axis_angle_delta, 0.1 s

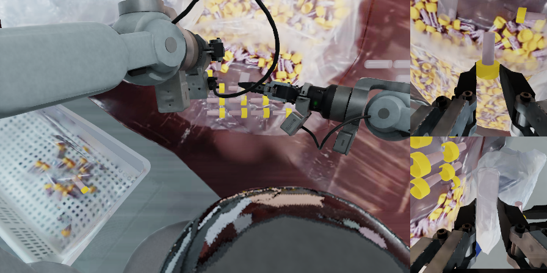R 436 -47 542, 36 87 -33, -31 44 84, 20. L 485 13 595, 47 -35 -81, 12 93 -34, 22. Camera 109 39 1233, 29 0 -96, 0 -100 0

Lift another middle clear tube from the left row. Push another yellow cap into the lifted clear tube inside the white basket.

right position: 0.4 1.7 0.4; rotation: 0.42 -0.72 0.55 5.5; gripper: 0.0
left position: 1.2 -0.5 0.4; rotation: 0.00 -0.54 -0.84 4.7; gripper: 0.0
